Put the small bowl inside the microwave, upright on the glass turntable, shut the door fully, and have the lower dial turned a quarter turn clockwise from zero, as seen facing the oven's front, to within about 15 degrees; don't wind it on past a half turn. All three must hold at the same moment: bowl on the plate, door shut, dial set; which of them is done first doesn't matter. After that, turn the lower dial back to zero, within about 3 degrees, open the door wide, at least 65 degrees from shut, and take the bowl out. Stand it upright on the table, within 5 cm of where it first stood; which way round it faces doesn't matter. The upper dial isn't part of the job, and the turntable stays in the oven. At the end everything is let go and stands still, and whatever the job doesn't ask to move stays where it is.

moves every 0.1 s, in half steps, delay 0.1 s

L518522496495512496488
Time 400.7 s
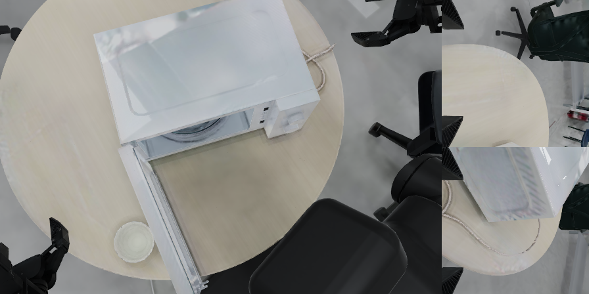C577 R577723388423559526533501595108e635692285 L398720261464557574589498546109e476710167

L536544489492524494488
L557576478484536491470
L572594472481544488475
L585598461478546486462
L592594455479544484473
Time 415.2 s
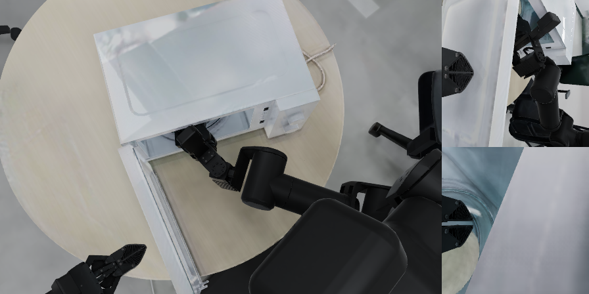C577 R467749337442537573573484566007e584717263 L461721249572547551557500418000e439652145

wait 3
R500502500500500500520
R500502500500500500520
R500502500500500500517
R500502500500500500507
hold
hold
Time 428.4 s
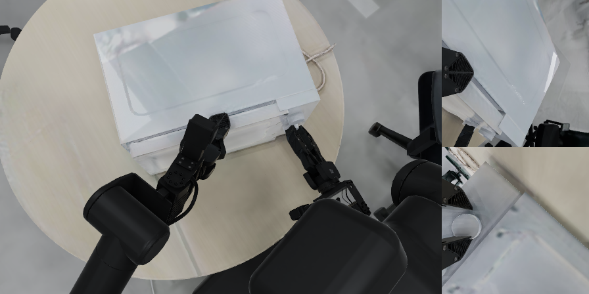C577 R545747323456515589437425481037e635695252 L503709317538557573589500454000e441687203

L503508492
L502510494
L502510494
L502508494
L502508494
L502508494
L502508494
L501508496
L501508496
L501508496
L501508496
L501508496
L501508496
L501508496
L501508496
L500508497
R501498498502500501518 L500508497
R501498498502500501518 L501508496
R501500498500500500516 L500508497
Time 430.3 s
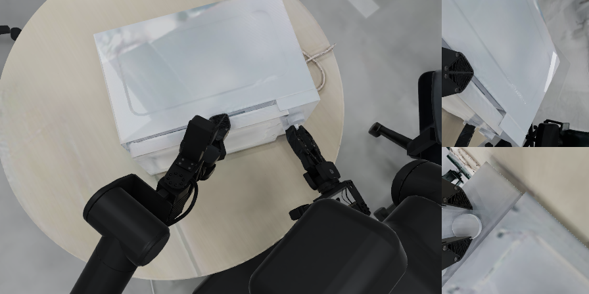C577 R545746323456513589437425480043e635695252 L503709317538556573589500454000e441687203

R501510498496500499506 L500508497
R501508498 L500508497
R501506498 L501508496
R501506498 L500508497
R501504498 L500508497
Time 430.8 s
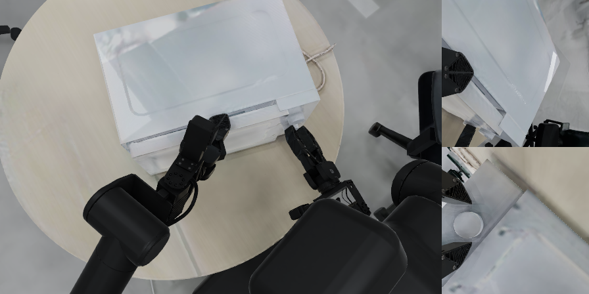C577 R545746323456513589437425480054e635695252 L503709317538556573589500454000e441687203

R509502482 L500508497
R518502466499500502500 L500508497
R532504461492502514500 L500508497
R541506469485502523500 L500508497
R531498476477500530500 L500508497
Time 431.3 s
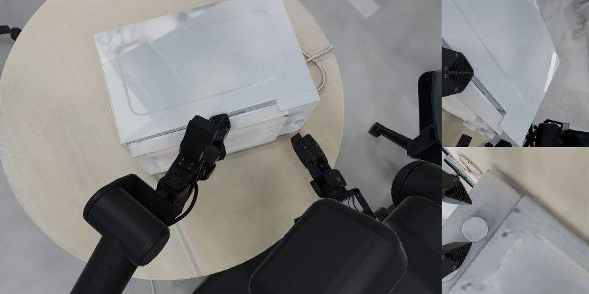C577 R550746318456514589443420484054e637692251 L503709317538556573589500454000e441687203

R520496480471500535500 L500508497
R512494484469500537495e536458512 L500508497
R509494484468500536495e537452508 L500508497
R514492491468502536494 L500508497
R510492493468502536500 L500508497
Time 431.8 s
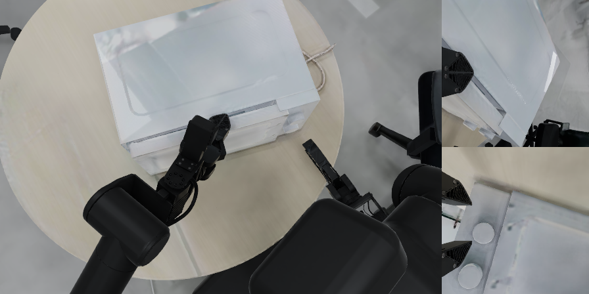C577 R554747312450522584472405509050e646682255 L503709317538556573589500454000e441687203

R511492496469502534500 L500508497
R511492496469500534500 L500508497
R512492494469500534495 L500508497
R511492496469500534495 L500508497
R511494496467500533494 L500508497
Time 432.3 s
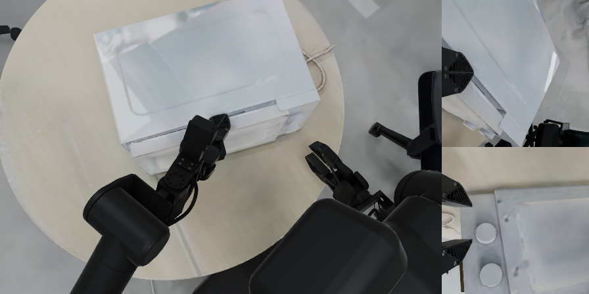C577 R556746310442529576504408539045e653670262 L503709317538556573589500454000e441687203

R510494497469500531500 L500508497
R509494494470500533500 L505508476495504504500
R512498494469500534500 L510510457492510504500
R512500494467500533495 L511510443489514504500
R511500496469500531495e501488518 L507512438488514506500
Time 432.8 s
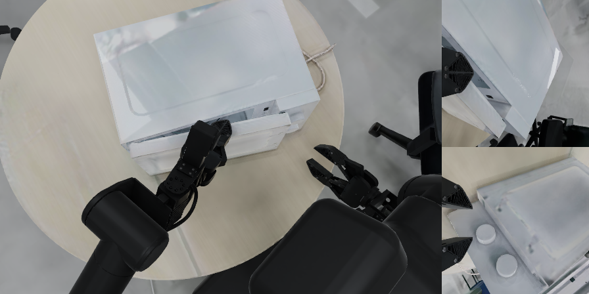C577 R558745307432531567531430564040e656661271 L504709312540559571587500451000e440685201

R511500496470500533494e500498513 L504510435487514508500
R514502495470502533500 L501510436487514508500
R509502494467500533500 L501510443490512507500
R506502492467500533500 L499510449491510506500
R506502495476500525500 L500510467493508502500
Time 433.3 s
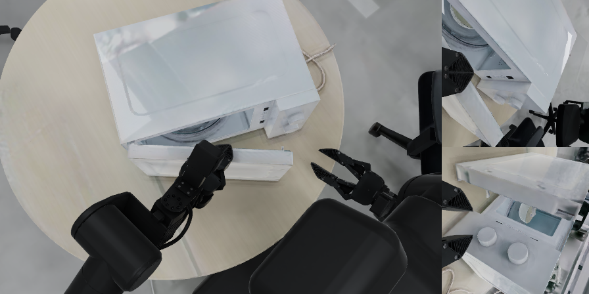C577 R560744305423527558548465580034e655661275 L504709299543566562581501442000e436680197

R505504496483500519500 L502510484496504502500
R503502500490500510500 L502510491
R502502501 L503510492e496492499
L503510492
L502512491
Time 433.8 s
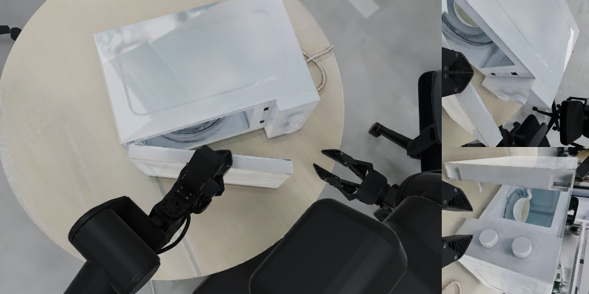C577 R561744304420524555552480583034e654663276 L504709297544567560580501440000e435679196

L502512491
L503510492
L503510492
L503510492
L503510492
L503510492
L503510492
L503510492
L503510492
L503496500
L504482505
L507482528
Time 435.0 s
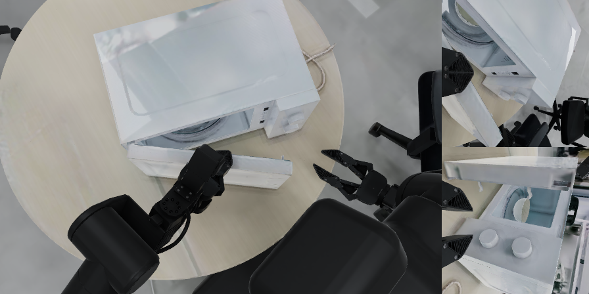C577 R561744304420524555552480583034e654663276 L505709296544568559580500440000e434678197

L504482554
L504490564e502486550
L506494562e503486545
L503510542
L503524525
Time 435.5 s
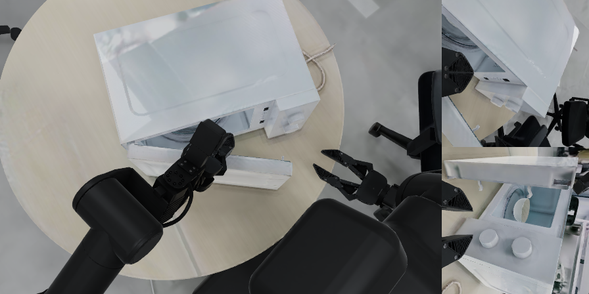C577 R561744304420524555552480583034e654663276 L505710307544569558580500440000e435676206

L504528501
L501524486500502500500
L499510459499508502500
L497502438498512503500
L491502416496516505500
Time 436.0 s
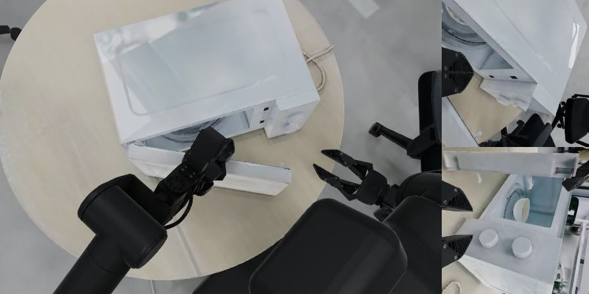C577 R561744304420524555552480583034e654663276 L506716302546569556578500437000e435676201

L485496411499520502500
R473500492498496499500 L474492412502520501500
R447500484498492499500 L465494413503520502500
R411496472496486499500 L456494416502520501500
R391496465493484500500 L451496420502520501500
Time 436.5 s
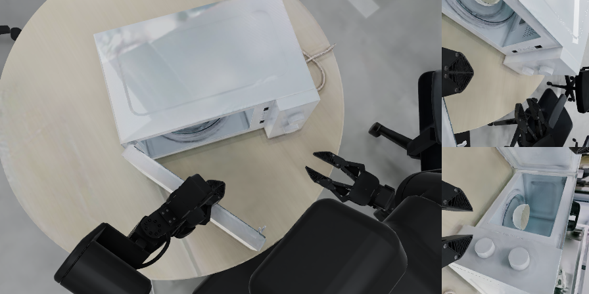C577 R553745302419527552548480586034e654665276 L500716279554571545565499424000e430667178

R376490468492486501500 L442496428502520501500
R371490475493488500500e481556473 L438496430502520501500
R367486489494492501500e472572461 L442498451502514501500
R368486505 L453500466502510501500
R367486522499506502500 L483474492
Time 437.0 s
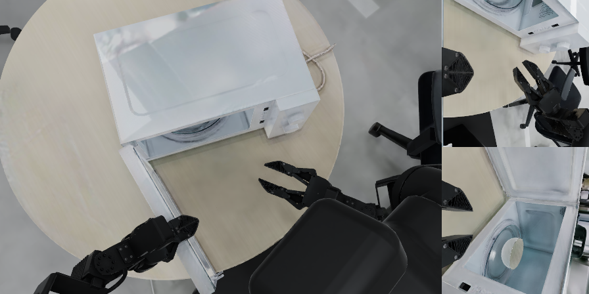C577 R523746295415533540537484591034e648678272 L487716261561571535551499414000e433655157

R367486532499510502500 L502450507
R367480542498514503500 L515422517
R370482549498516503500 L518412519
R381476568499526502500 L512424517506502502500e492498517
R396478584500534500500e358582465 L504440511506502502500e494500511
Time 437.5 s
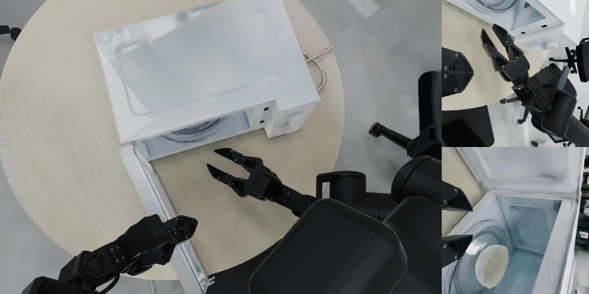C577 R493745306421536550548484587034e627702264 L487703261561571534551498414000e432652157

R411476591499538502500e358566475 L504466508
R426478594500540500500 L502484507
R444480573500530500500 L504490505
R459484554499522502500 L504490505
R481494528500512500500e463508525 L504492505
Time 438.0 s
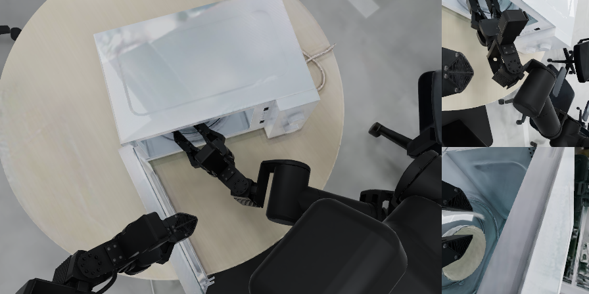C577 R476741326440537571571484569034e597716259 L488699262561571535551498414000e432652158

R490496510e489502527 L502492504
R494498501 L502494504
R495498496 L500496503
R497500498
hold
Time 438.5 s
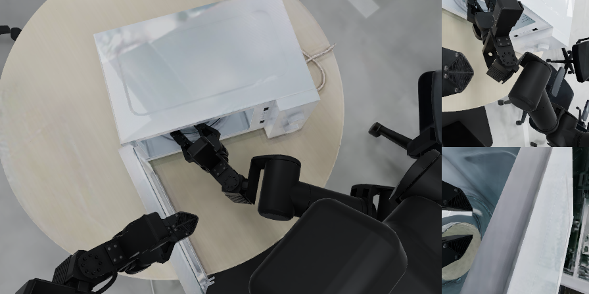C577 R474741328443537573573484566034e592716262 L488698262561571535550499413000e432652158

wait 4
R490512513
R481524525
R476534535e480502545
R475538536e480500555
R481532531
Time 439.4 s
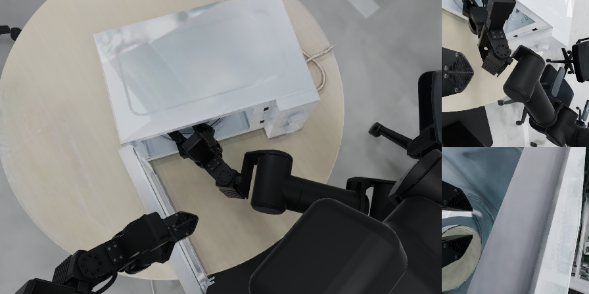C577 R470746333442537573574485566034e589717267 L488698262561571535550500413000e432652158

R485528519
R492518507e495498524
R496506502e500498520
R499498502500498500466
R498500499500500500466
